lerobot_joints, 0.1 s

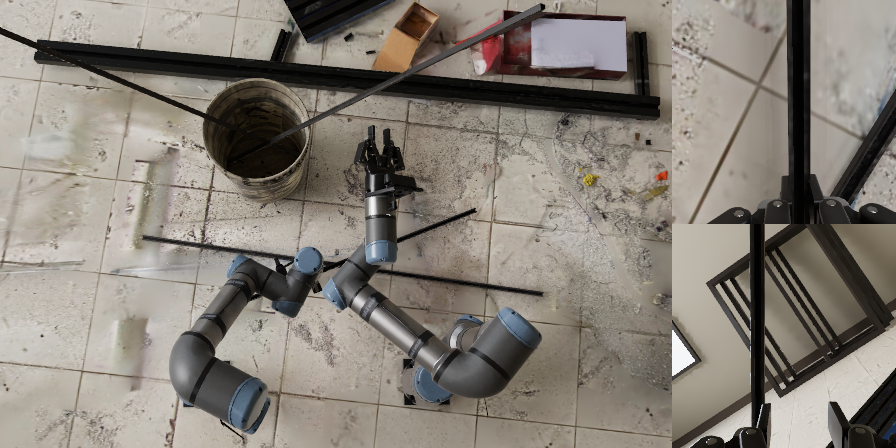R joints -41 -86 -110 17 41 32, 598 -157 578, 100 0 0, 0 -84 -54, 44. L joints -117 -96 -128 -46 90 -139, 320 18 51, 1 0 -100, 93 37 1, 14. Camera -4 -3 2386, 20 -2 -98, -1 -100 2
{"right_j1.pos": -41.0, "right_j2.pos": -86.2, "right_j3.pos": -110.1, "right_j4.pos": 16.7, "right_j5.pos": 41.1, "right_j6.pos": 32.4, "right_grip.pos": 50, "left_j1.pos": -117.4, "left_j2.pos": -95.6, "left_j3.pos": -127.9, "left_j4.pos": -46.0, "left_j5.pos": 90.3, "left_j6.pos": -139.0, "left_grip.pos": 16}

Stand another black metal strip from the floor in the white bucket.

{"right_j1.pos": -41.0, "right_j2.pos": -86.2, "right_j3.pos": -110.1, "right_j4.pos": 16.7, "right_j5.pos": 41.1, "right_j6.pos": 32.4, "right_grip.pos": 51, "left_j1.pos": -113.2, "left_j2.pos": -85.0, "left_j3.pos": -127.7, "left_j4.pos": -51.0, "left_j5.pos": 93.1, "left_j6.pos": -132.0, "left_grip.pos": 0}
